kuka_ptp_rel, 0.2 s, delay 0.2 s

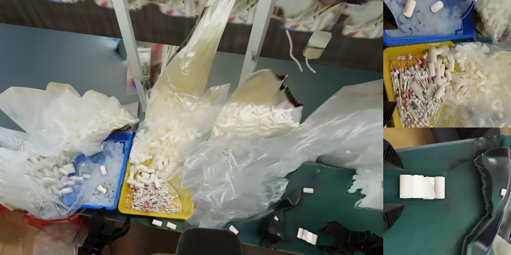R joints 72 -49 -57 -117 -6 5 71, 190 -490 40, 14 35 -93, 92 -38 0, 49. L joints 58 10 45 -159 26 44 -30, 270 328 116, 79 -23 -56, -29 -96 -2, 94. Camera 22 35 1252, 49 1 -87, 2 -100 0

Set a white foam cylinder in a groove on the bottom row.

R: PTP_REL {A1 0.02, A2 -0.05, A3 0.02, A4 0.00, A5 0.06, A6 -0.10, A7 -0.03}
R: GRIP(50.0)
